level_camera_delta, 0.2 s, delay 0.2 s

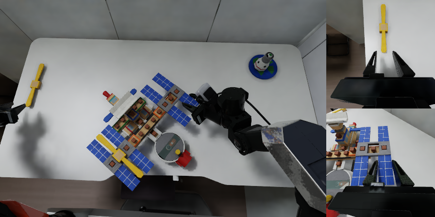R 88 601 232, -65 51 56, 66 1 75, 36. L -525 628 223, 7 71 70, 100 0 -10, 41. Camera 690, 0 95 32, 100 0 0

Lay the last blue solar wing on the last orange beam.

R500498501501500500514 L500500500500500500501
